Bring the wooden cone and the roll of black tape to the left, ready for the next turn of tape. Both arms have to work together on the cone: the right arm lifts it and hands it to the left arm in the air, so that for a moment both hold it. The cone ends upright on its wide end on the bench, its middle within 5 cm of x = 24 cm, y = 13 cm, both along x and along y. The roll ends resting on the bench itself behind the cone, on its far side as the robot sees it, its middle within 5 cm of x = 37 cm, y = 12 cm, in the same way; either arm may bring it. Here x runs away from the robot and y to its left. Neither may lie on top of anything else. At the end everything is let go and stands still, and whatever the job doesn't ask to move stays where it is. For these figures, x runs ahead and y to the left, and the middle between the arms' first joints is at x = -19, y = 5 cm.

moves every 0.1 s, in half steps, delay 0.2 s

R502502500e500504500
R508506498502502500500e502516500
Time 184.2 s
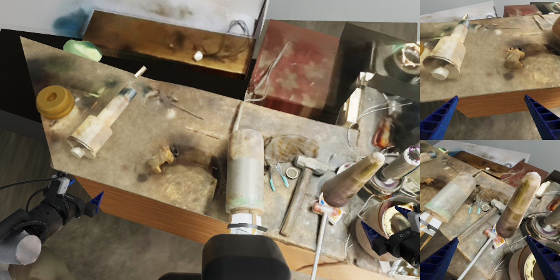C562 R611704306470556577593497538104e612685196 L405734336532555577592500462103e389703218

R514510499504504499500e506534501
R519516502504506499500e509552504
R522520506506508499500e512564508
R524522509508508500500e511576514
R524524517509510502500e513584524
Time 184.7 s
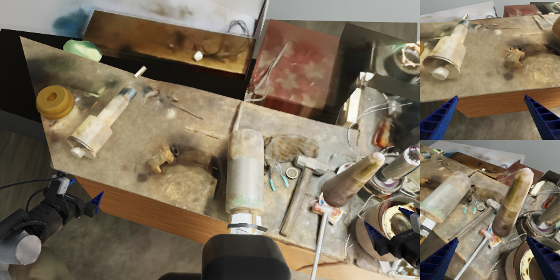C562 R615707307474555580594495534104e613693197 L405734336532555577592500462103e389703218

R522526526509510504500e513590534
R518524535511508504500e511592545
R513520542511510506500e510590555
R506514550511510506500e507586564
R501508555513508505500e505578571
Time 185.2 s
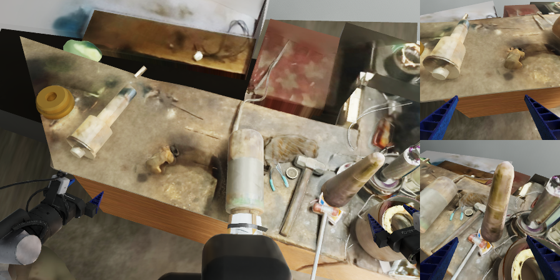C562 R622713313482548586597495523104e616714205 L405734336532555577592500462103e389703218

R498504558513506505500e501568573
R493498557511506506500e499556574
R490492551509506506500e498544568
R488490541509504504500e496532558
R490492531507502505500e497522544
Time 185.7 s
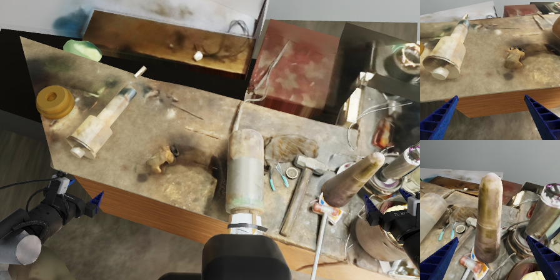C562 R624715327488538592599498514104e617732222 L405734336532555577592500462103e389703218

R492494520e498512527
R496498509e501504512
hold
hold
hold
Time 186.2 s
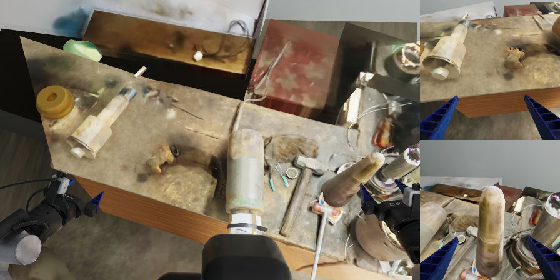C562 R622714332488534593599500512104e616736231 L405734336532555577592500462103e389703218

hold
R499502515
R496504531
R492506549500500500489
R490508559500500500489
R491506553500498500486
R493504544500498500491
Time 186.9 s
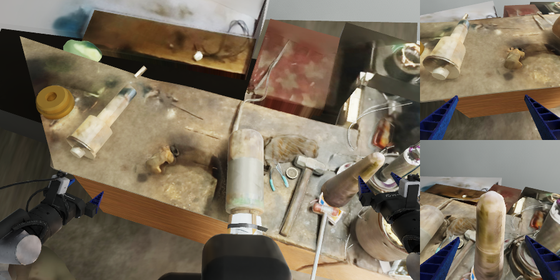C562 R622715340489534593599500512096e618736234 L405734336532555577592500462103e389703218

R495502534500500500491
R495502524500500500495
R498500511500500500460
R501500504500500500460
R500500500500500500460
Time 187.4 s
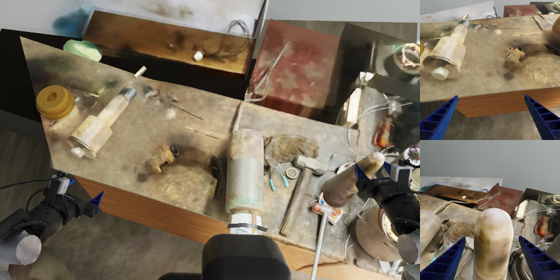C562 R620716349489534593599500512074e619734240 L405734336532555577592500462103e389703218

R500500500500500500460
R500500500500500500460
R500500500500500500460
hold
hold
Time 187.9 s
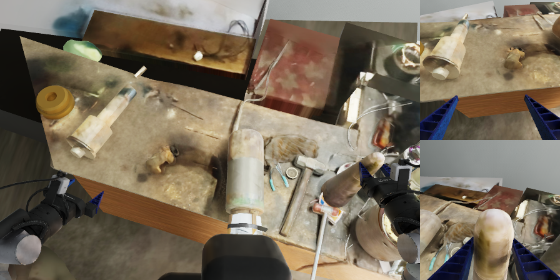C562 R620716349488534593599500512053e620733241 L405734336532555577592500462103e389703218

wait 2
R500478500 L521490502500502500500
R500458500 L539480502500504500500
R502422502 L566466502502510500500
R503396504506500499490 L582458503502514500500
R496376503506496499490 L603448505502518500500
R493368504506490499490 L616442506504522499500
R471368506506482499490 L620440506504524499500
